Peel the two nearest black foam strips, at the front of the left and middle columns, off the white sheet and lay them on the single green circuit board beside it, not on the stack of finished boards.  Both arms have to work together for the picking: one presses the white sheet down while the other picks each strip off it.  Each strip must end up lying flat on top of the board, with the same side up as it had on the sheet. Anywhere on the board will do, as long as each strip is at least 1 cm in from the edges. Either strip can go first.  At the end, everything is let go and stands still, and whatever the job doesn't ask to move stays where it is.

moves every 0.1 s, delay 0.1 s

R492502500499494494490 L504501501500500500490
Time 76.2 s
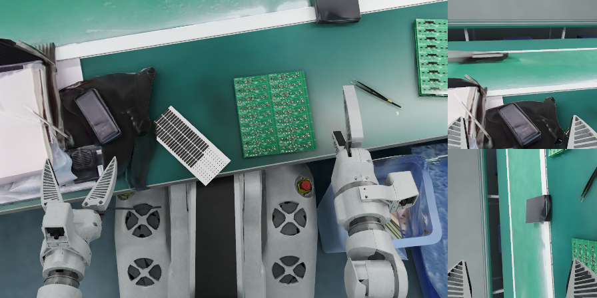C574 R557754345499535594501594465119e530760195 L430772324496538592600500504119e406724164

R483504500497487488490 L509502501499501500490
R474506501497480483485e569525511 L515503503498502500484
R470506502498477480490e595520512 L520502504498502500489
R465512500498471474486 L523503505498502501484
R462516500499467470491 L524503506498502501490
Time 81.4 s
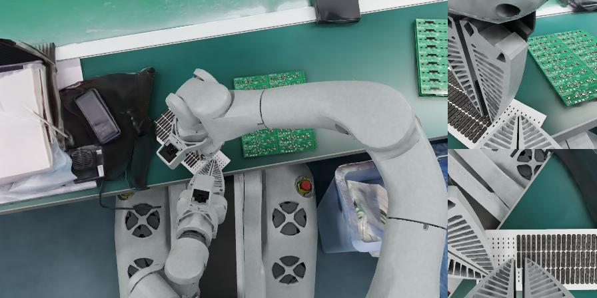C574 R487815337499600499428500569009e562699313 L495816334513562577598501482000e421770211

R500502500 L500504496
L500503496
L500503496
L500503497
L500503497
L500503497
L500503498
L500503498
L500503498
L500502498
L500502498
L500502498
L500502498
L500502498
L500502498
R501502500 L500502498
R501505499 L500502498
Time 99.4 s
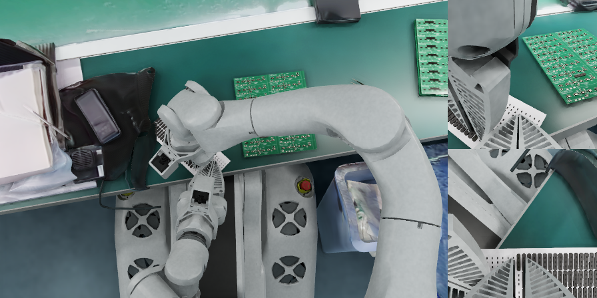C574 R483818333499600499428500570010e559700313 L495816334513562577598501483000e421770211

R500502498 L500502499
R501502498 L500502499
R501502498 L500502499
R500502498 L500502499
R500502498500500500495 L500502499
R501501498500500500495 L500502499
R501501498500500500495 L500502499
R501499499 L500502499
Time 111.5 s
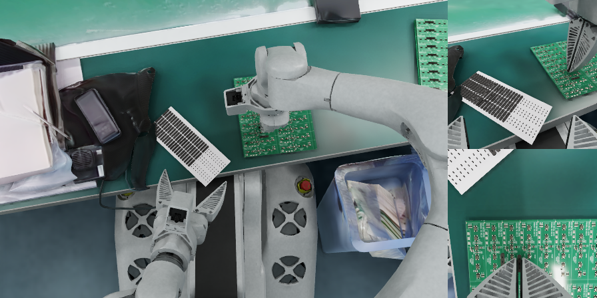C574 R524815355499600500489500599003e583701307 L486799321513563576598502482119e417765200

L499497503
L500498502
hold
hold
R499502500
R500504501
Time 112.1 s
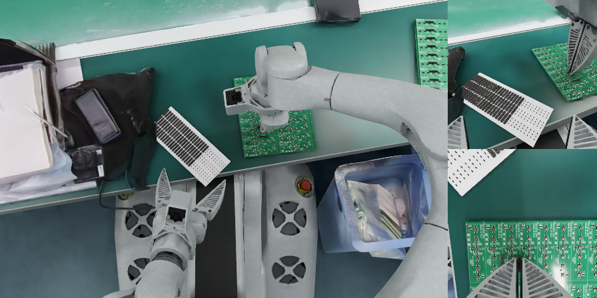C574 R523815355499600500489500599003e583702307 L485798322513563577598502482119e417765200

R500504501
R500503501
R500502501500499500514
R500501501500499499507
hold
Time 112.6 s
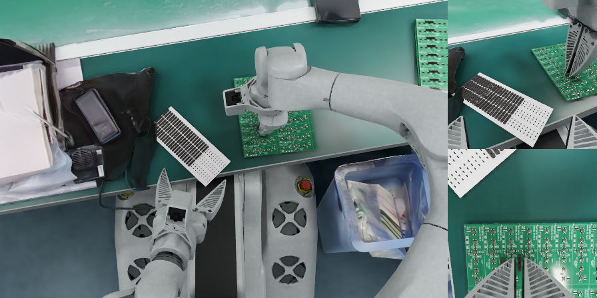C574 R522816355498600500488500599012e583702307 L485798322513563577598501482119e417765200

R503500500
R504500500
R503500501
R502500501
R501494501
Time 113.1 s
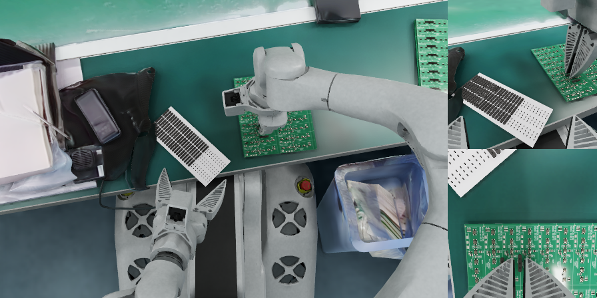C574 R523816355499600500488500599010e583701307 L485798322513563577598501482119e417765200

R501487500
R504474494500500500540
R506463488500500501540
R508461482500500501540
R510462479500501501540
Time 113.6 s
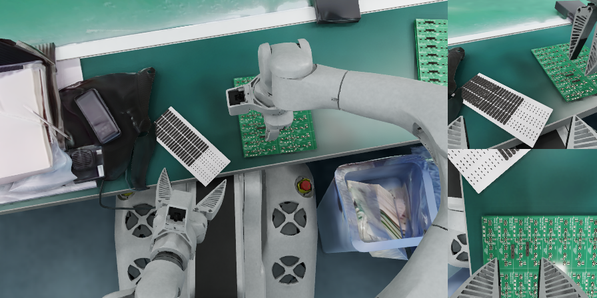C574 R525806351499600500488500599053e587696306 L485798322513563577598501482119e417765200

R508470483500501501540
R505478490500500501540
R501488495500500500528
R499496497500500500513
R498499497
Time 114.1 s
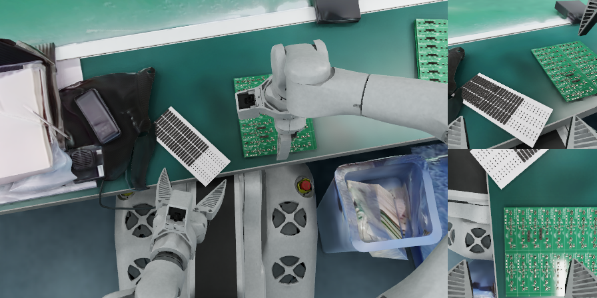C574 R529795345499600500488500599118e593689303 L485798322513563577598501482119e417765200

R498499498
R498499499
R498499499
R498499500
hold
hold
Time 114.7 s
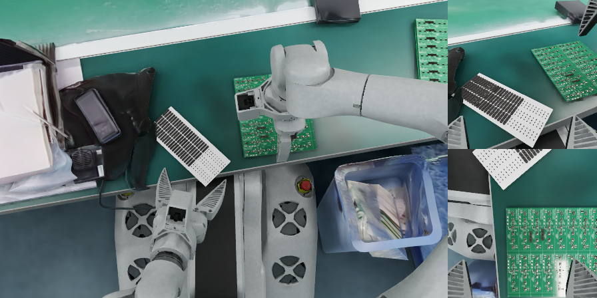C574 R529795345499600500488500599118e593689303 L485798322513563577598501482119e417765200

hold
hold
hold
hold
hold
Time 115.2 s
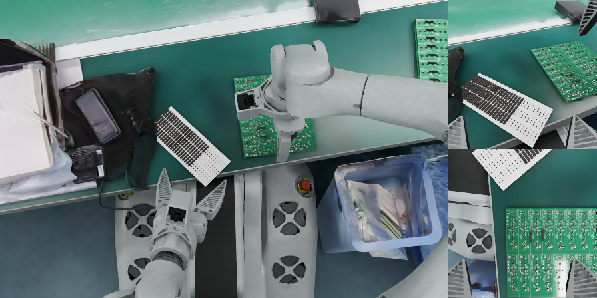C574 R528795345499600500488500599118e593689303 L485798322513563577598501482119e417765200

hold
hold
hold
hold
hold
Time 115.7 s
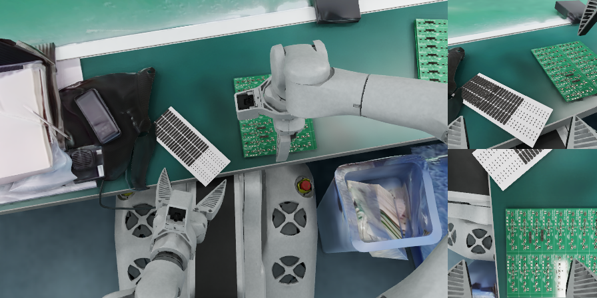C574 R528795345499600500488500599118e593689303 L485798322513563577598501482119e417765200

done
